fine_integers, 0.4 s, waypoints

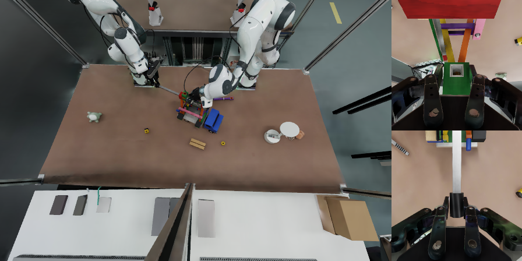R 270 -276 285, 10 24 -97, 91 -41 -1, 24. L 377 -40 282, -28 -61 -74, 91 -42 0, 40. Camera 877 25 1053, -31 0 -95, -2 100 0
26958,-27618,28519,-25004,-16135,-3204,2420,37675,-4007,28215,22050,14151,-8529,3989

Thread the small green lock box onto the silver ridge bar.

27222,-27132,28413,-24664,-15830,-2983,0,37796,-4152,28249,22060,14149,-8536,0
